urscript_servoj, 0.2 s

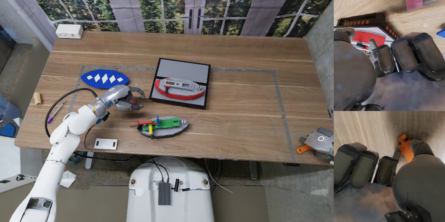R joints -89 -56 34 -78 -103 50 -28, 341 -623 13, 20 -47 -86, -93 -37 -1, 24, tips -65 -147 226, -65 -182 227, -31 -144 132, -12 -150 119, 3 -158 114. L joints 54 31 9 -85 24 -31 -21, 522 112 96, -3 -68 -74, 100 -6 2, 32, tips -68 144 222, -67 186 222, -29 146 128, -12 151 120, 5 160 111. Camera 121 -9 855, 42 1 -91, 0 -100 -2
servoj([-1.5511, -0.9793, 0.5960, -1.3695, -1.7917, 0.8641, -0.4970]) # right
rq_move(192) # right
set_thumb([-0.065, -0.147, 0.226]) # right
set_index([-0.065, -0.182, 0.227]) # right
set_middle([-0.031, -0.144, 0.132]) # right
set_ring([-0.012, -0.150, 0.119]) # right
set_little([0.003, -0.158, 0.114]) # right
servoj([0.9492, 0.5455, 0.1484, -1.4844, 0.4239, -0.5389, -0.3599]) # left
rq_move(170) # left
set_thumb([-0.068, 0.144, 0.222]) # left
set_index([-0.067, 0.186, 0.222]) # left
set_middle([-0.029, 0.146, 0.128]) # left
set_ring([-0.012, 0.151, 0.120]) # left
set_little([0.005, 0.160, 0.111]) # left

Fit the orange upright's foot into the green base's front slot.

servoj([-1.5495, -0.9796, 0.5947, -1.3681, -1.7945, 0.8633, -0.5006]) # right
rq_move(255) # right
set_ring([-0.012, -0.150, 0.120]) # right
rq_move(173) # left
set_thumb([-0.069, 0.143, 0.222]) # left
set_index([-0.067, 0.187, 0.222]) # left
set_ring([-0.012, 0.151, 0.121]) # left
